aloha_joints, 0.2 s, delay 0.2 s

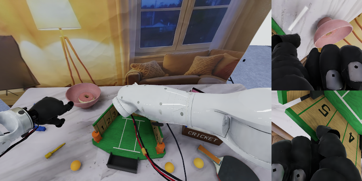R joints -17 -84 -13 -63 -27 39 39, 581 -10 120, 0 -26 -97, -98 18 -4, 4, tips -46 -122 187, -37 -133 191, -50 -116 104, -25 -109 113, -14 -106 107. L joints 86 -12 -61 -115 46 4 -10, 464 294 195, 26 -14 -96, 96 -11 27, 32, tips -24 117 209, -10 148 210, -23 116 122, -2 109 119, 11 106 111. Camera 164 -9 619, 72 1 -69, 0 -100 -2
[1.496, -0.211, -1.064, -2.003, 0.810, 0.076, -0.180, 0.34, -0.024, 0.117, 0.209, -0.010, 0.148, 0.210, -0.023, 0.116, 0.122, -0.002, 0.109, 0.119, 0.011, 0.106, 0.111, -0.299, -1.466, -0.226, -1.093, -0.476, 0.675, 0.674, 0.05, -0.046, -0.122, 0.187, -0.037, -0.133, 0.191, -0.050, -0.116, 0.104, -0.025, -0.109, 0.113, -0.014, -0.106, 0.107]

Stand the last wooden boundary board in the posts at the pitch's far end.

[1.496, -0.211, -1.064, -2.003, 0.810, 0.076, -0.180, 0.35, -0.024, 0.117, 0.209, -0.010, 0.147, 0.209, -0.023, 0.116, 0.122, -0.002, 0.110, 0.119, 0.011, 0.106, 0.111, -0.300, -1.467, -0.224, -1.089, -0.471, 0.674, 0.672, 0.32, -0.050, -0.119, 0.188, -0.040, -0.138, 0.195, -0.050, -0.116, 0.104, -0.025, -0.109, 0.113, -0.014, -0.106, 0.107]
